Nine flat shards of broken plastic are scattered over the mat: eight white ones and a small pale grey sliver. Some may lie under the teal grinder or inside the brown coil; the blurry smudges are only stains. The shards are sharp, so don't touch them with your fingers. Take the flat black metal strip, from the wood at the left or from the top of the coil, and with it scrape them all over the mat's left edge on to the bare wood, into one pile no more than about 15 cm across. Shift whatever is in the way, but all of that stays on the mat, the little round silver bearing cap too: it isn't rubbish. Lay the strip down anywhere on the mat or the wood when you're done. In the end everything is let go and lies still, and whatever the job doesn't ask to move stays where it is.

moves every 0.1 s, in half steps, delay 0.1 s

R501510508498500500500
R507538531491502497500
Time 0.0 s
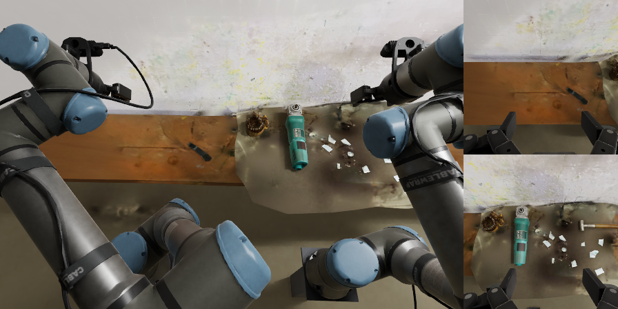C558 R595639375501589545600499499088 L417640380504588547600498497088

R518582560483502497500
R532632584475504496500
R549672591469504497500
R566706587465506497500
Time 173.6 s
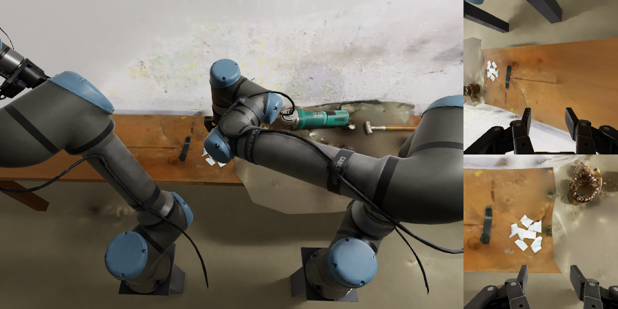C558 R496690386500599514600500497060 L359675409550586491413550498051

hold
hold
hold
hold
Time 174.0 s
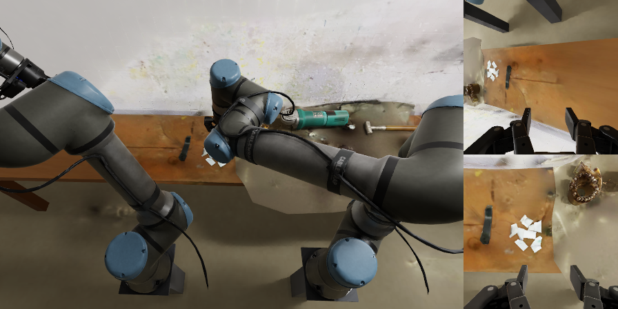C558 R496690386500599514600500497060 L359675409550586491413550498051

hold
hold
hold
hold
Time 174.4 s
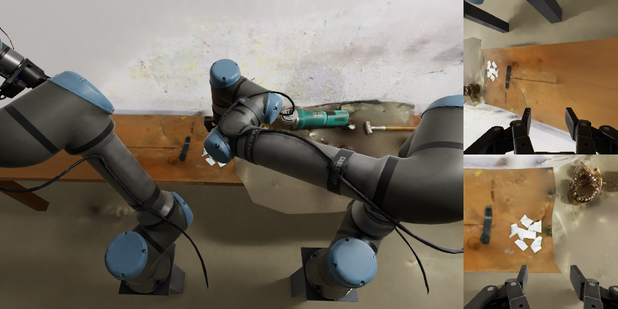C558 R496690386500599514600500497060 L359675409550586491413550498051

done
